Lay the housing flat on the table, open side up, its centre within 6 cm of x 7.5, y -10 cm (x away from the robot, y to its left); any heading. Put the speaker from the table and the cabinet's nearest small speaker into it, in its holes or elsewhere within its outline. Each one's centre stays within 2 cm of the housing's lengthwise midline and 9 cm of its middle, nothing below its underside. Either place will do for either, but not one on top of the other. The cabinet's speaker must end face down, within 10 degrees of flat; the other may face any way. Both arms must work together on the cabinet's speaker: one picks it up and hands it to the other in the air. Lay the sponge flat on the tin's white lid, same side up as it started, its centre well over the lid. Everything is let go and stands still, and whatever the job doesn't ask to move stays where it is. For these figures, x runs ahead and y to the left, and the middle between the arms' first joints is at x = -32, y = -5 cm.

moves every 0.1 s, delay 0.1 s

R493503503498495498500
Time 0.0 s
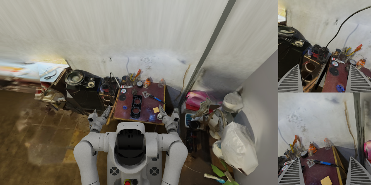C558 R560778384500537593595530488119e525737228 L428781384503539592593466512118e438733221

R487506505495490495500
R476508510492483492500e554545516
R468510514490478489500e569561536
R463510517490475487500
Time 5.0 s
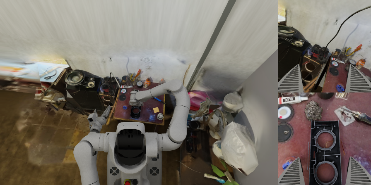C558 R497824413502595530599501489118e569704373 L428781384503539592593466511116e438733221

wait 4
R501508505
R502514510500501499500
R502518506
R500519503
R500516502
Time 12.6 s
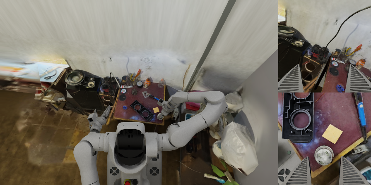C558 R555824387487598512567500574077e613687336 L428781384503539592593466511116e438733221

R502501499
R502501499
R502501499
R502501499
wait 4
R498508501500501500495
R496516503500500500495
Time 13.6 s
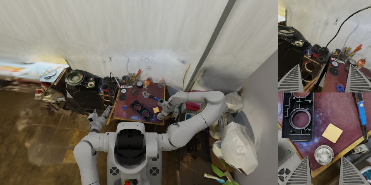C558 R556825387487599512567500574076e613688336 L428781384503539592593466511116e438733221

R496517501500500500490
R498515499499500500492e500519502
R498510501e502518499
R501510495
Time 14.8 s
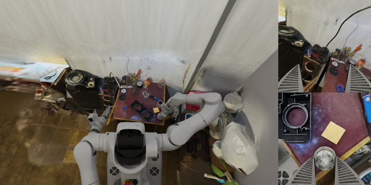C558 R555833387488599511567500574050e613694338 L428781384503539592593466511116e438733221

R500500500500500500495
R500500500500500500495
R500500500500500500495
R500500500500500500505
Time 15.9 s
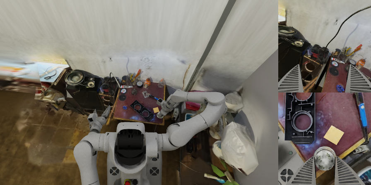C558 R554824387487599510568501574050e614690336 L428781384503539592593466511116e438733221

R453488522
R447503519
R445505520
R444505521499500499500
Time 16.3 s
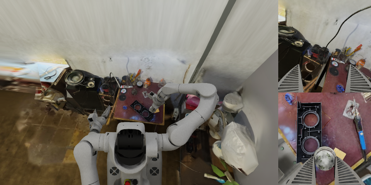C558 R536813397487598512568500573050e604686350 L428781384503539592593466511116e438733221

R444504521e454514538
R445507521e454519533
R450513516
R463518511
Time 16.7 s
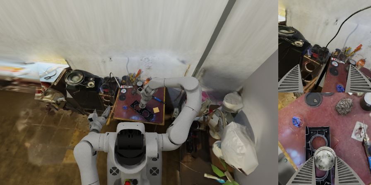C558 R512813408487598513569500573050e586690366 L428781384503539592593466511116e438733221

R476521506
R488514501
R494505499
R498501499
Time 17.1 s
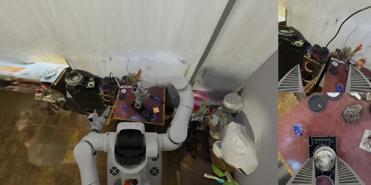C558 R502820411488599512568500573050e574695371 L428781384503539592593466511116e438733221

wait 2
R499508499
R501516499
R502519500
R503519499
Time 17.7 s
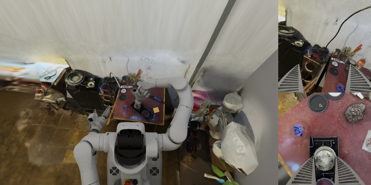C558 R500822411487598512568500573050e574697371 L428781384503539592593466511116e438733221

R503516499
R504514499
R504510499
R504507499
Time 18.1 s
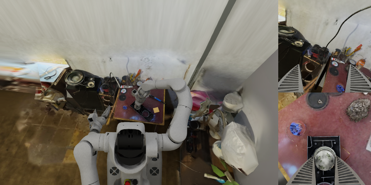C558 R500828411487598511568501573050e573701372 L428781384503539592593466511116e438733221

R504505500
R504503500
R504502500500500499516
R504502500500500499516
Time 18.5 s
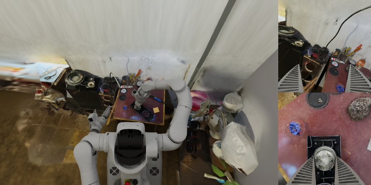C558 R500829411487598511568501573050e573701372 L428781384503539592593466511116e438733221

R504502500500500499511
R503502500
R502501500
hold
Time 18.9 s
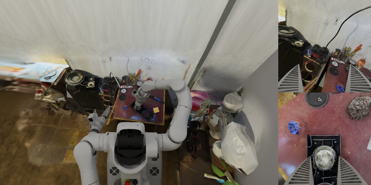C558 R501829411488599511568500573065e573701372 L428781384503539592593466511116e438733221

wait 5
R500488500
R500475500
R512466500502506502500
R523463500504511503500
R539480499505517504505
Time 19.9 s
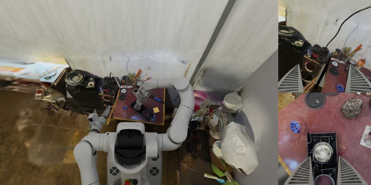C558 R504823410488599512570499572065e576697371 L428781384503539592593466511116e438733221

R550496498506520505505e560511463
R553503494506522505505e561521454
R554506493506523505500
R553510493505522505505
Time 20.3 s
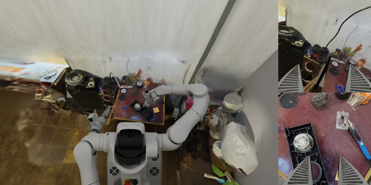C558 R526819409489596525588497548071e600699355 L428781384503539592593466511116e438733221

R550510495506521505500
R535518496504514504500
R521526497501508503500
R511527498500503501500
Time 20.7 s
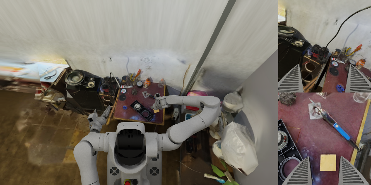C558 R542824407491594534596499527074e613705338 L428781384503539592593466511116e438733221

R507524498
R502514498e500510497
R500505499e501507496
hold
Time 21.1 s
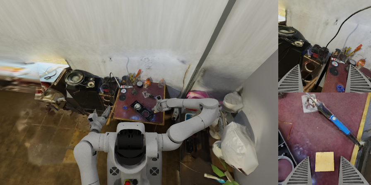C558 R546833406492594534597500525074e613709337 L428781384503539592593466511116e438733221

hold
R500498503
R500498504
R500498502
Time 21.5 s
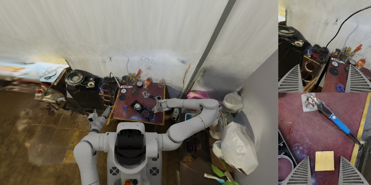C558 R546834406492594534597500525074e613710336 L428781384503539592593466511116e438733221

hold
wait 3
R499501501500500501495
R498503503501499501495
R499504503501499501495
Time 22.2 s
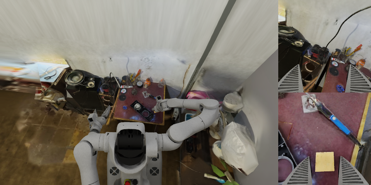C558 R546833406491594534597500525072e613710336 L428781384503539592593466511116e438733221

R500505500500500500495
R500506500500500500495
R500505500
R500504499
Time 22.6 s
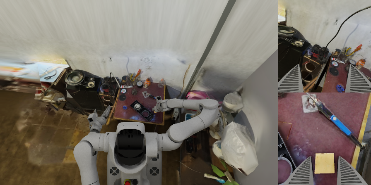C558 R546835407490593535597500526064e613711336 L428781384503539592593466511116e438733221

R500503499
R500503499
R500503499
R500503499
R500503499
R500503499
R500503499
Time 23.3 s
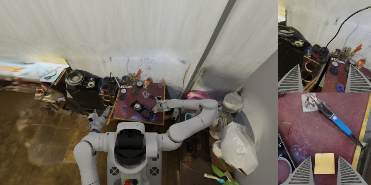C558 R546836407490593535597500526064e613711336 L428781384503539592593466511116e438733221

R500503499
R500502499
R500502499
R500502499
R500502499
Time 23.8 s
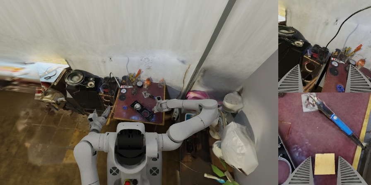C558 R545836407490593535597500526064e613711337 L428781384503539592593466511116e438733221

R500500500
hold
R500499500
R500498499
R500498499
R501498499
R501499499
R501501500
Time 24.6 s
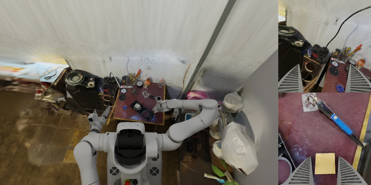C558 R545836407490593535597501526064e613711336 L428781384503539592593466511116e438733221

R501501500500500500495
R501500500500500500495
R500500499500500500495
R500500500500500500495
R500500500500500500495
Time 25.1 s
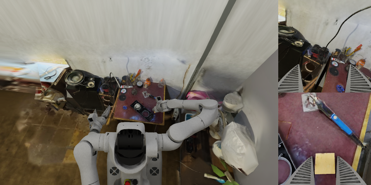C558 R545836407490593535597501526058e613711336 L428781384503539592593466511116e438733221

R501500500500500500495
R500500500500500500495
R500500500500500500495
R500500500500500500495
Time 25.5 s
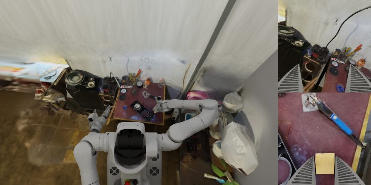C558 R545836407490593535597501526049e613711336 L428781384503539592593466511116e438733221

R500500500500500500495
R500500500500500500495
R500500500500500500495
R500500500500500500508
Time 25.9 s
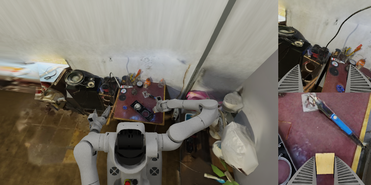C558 R545836407490593535597501526046e613711336 L428781384503539592593466511116e438733221

hold
hold
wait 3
R499486501
R498473502
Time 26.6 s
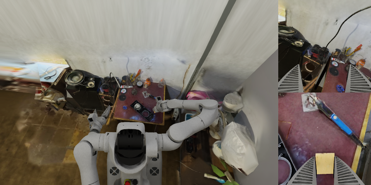C558 R545836407490593535596501526046e613711336 L428781384503539592593466511116e438733221

R493457513
R488447523502500500500
R479462541505498501500
R472482552505497502500
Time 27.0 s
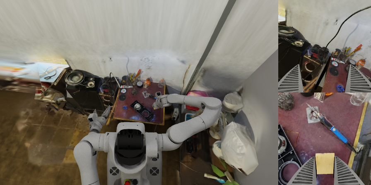C558 R542821412490593536596500526046e612706338 L428781384503539592593466511116e438733221

R470495555505498501500
R468500554505498501500e472513534
R467502552504497502500e470518531
R471509547503497501500
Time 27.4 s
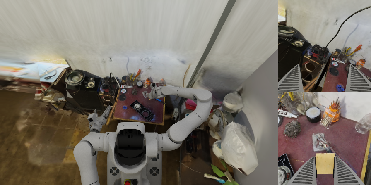C558 R531817436487589543596500529046e602707352 L428781384503539592593466511116e438733221

R470506550504497501500
R467502553504497501500
R471501546504498501500
R474501538504498501500e469517515
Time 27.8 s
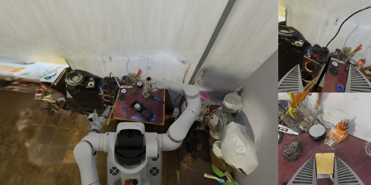C558 R520819457484587547595500532046e589711362 L428781384503539592593466511116e438733221

R482501525e479515508
R490505511
R494502504
R495498502
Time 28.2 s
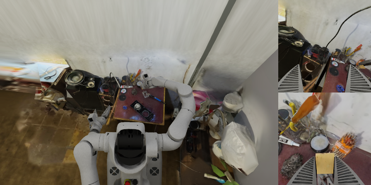C558 R515820466483585549594500533046e581716366 L428781384503539592593466511116e438733221

R497498501
R497498501
R497498501
R497497501
R498498501
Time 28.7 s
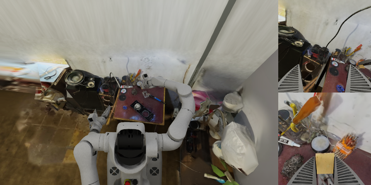C558 R514819466483585549594500533046e581716367 L428781384503539592593466511116e438733221

hold
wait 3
R494502511
R487505521
R483507525
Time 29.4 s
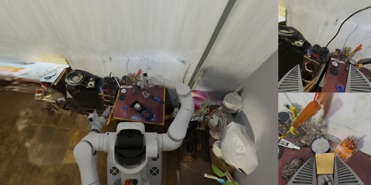C558 R513819468483585549594500533046e579716367 L428781384503539592593466511116e438733221

R482508525
R484509522
R485511518
R491515510
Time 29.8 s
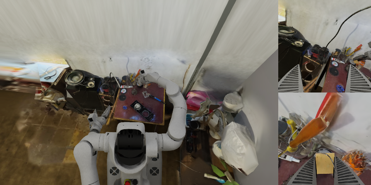C558 R507822480482585550594500533046e563721371 L428781384503539592593466511116e438733221

R496517504
R500515500
R500511499
R501507499
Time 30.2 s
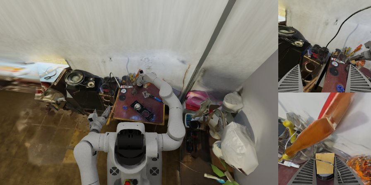C558 R504826482482585549594501533046e554725371 L428781384503539592593466511116e438733221

R502505499
R503503499500499499514
R503503499500499499514
R503502499500500500508
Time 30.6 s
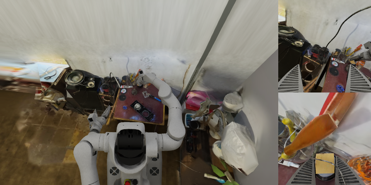C558 R504827482482585549594500534051e553726370 L428781384503539592593466511116e438733221

R503502500
R502501501
hold
hold
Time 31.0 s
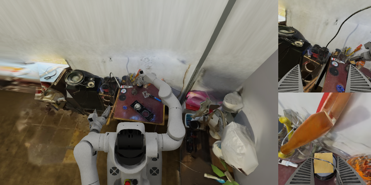C558 R505828482482585549594500534058e554725370 L428781384503539592593466511116e438734221

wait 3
R502487493 L500506507499500502500
R504474487 L501512515499501503500
R506462482503496504500 L504523529497503505494e467544528
R504472487504495505500 L503517522498502504494e468532522
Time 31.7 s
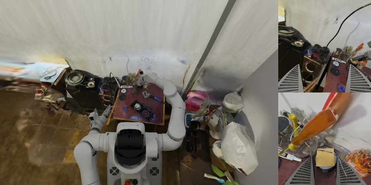C558 R505823477481585548593501536058e563721370 L428785388502541591594469512116e435740225

R508470481505493506500 L506517529499504505500
R505468463507484511500 L505530540497504507493
R506468450509478516500e581499451 L504535550496504509493
R508470447510478518505e570508442 L504534553497504509489
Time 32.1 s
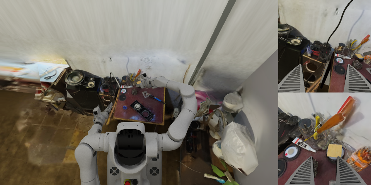C558 R504814466465579549586507550058e585715365 L429794398503544590597476509108e425754237

R509475444509479518505 L504534553497504510493
R508476443509479518500 L503535552496504510490
R507474445510478518500 L502534552496504510493
R507476445510478517500 L501533552497504509491
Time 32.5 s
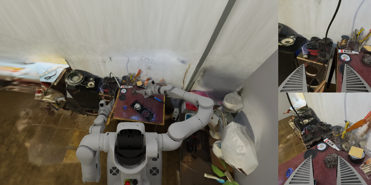C558 R503800439426555538556518581063e608718341 L432811421501551586600491504092e418771264

R507478446509478517500e509520472 L500532551497503507495
R506483455508482514500e502521483 L498523541499502504500
R506492461506486511500 L498513532
R503494475504491507505 L499506516
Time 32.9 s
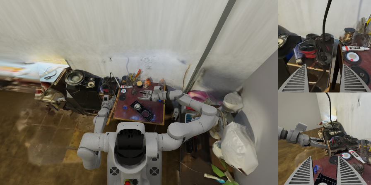C558 R504791420408534520527517595063e612724332 L432823437501554584600498500085e415775282

R501495488503494504505 L501501506
R500496497502497502500
R500497502
R500497503
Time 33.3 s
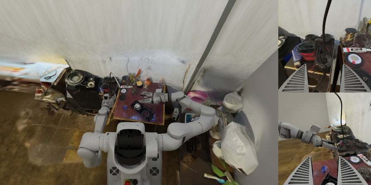C558 R505790412404527512516514598067e611727331 L432824441501553585600499500085e415776286

R500497504
R500497504
R500497503
R500498502
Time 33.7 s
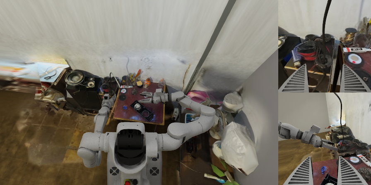C558 R505790412404527512516514598067e611727331 L432824441501553585600499500085e415776286

R500499502
hold
hold
hold
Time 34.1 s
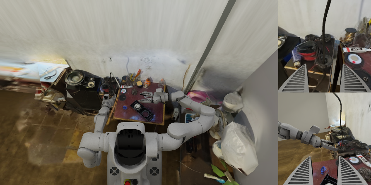C558 R505789412404527512516514598067e611727331 L432824441501553585600499500085e415776287

L498506510500500500495
L497512520500500500495
L497512523500499500494
L498510522
L499508518
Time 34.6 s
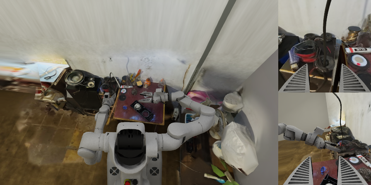C558 R505789412404527512516514598067e611727331 L431829448500554584600499500078e415776292

L500506514
L501504509
L500502506
L500501503
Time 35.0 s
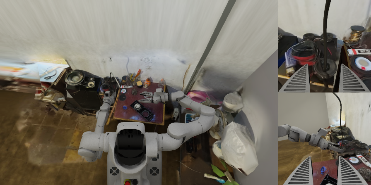C558 R505789412404527512516514598067e611727331 L431831452500553585600499501078e416777297

hold
L501500500500500500495
L501500500500500500495
L500500500500500500490
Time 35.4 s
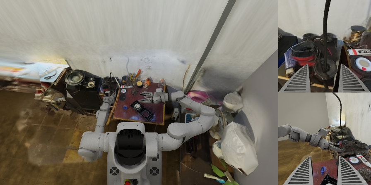C558 R505789412404527512516514598067e611727331 L431831453500553585600499501074e416776298

L500500500500500500490
L500500500500500500490
L500500500500500500490
L500500500500500500490
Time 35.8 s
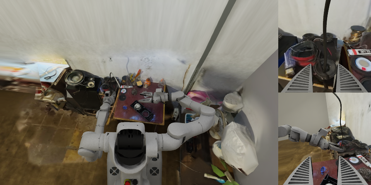C558 R505789412404527512516514598067e611727331 L431831453500553585600499501061e416777298

L500500500500500500490
L500500500500500500495
L500500500500500500495
L500500500500500500495
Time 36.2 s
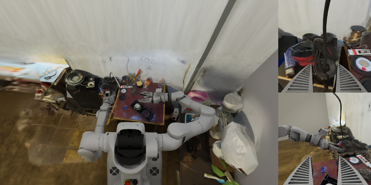C558 R505789412404527512516514598067e611727331 L431831453500553585600499501060e416777298

L500500500500500500505
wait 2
L500487495
L500474490
L509469484499500489500
